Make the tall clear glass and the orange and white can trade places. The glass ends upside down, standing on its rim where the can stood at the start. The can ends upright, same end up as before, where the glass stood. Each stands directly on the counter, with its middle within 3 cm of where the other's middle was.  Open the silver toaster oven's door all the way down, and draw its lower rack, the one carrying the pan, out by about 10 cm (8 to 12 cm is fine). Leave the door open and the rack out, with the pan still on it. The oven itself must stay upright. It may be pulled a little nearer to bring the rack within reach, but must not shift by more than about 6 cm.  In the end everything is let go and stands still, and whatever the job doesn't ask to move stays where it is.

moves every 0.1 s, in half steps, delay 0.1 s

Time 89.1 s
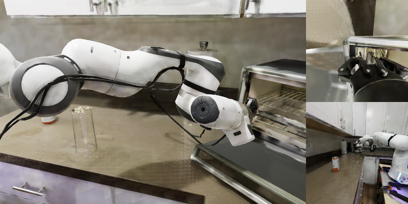C521 R591584419569537562530407523032e443534352

R500500494
R500502496
R500502496
R500502496
R500502496
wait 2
R496502500
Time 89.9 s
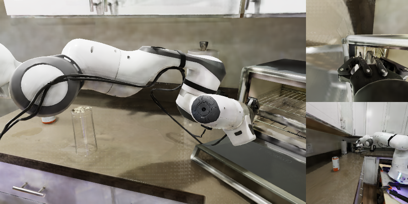C521 R592584418569537562530407523032e443534351

R496502502
R496500502
R496500502
R496498504
R496498504500500500468
R496498504500500500468
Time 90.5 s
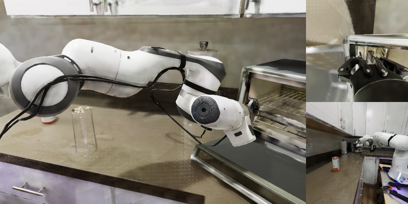C521 R592584418569537562530407523031e443533351

R498496502500500500471
R498496502500500500481
R498500500500500500491
R498502500500500500493
R498502500500500500493
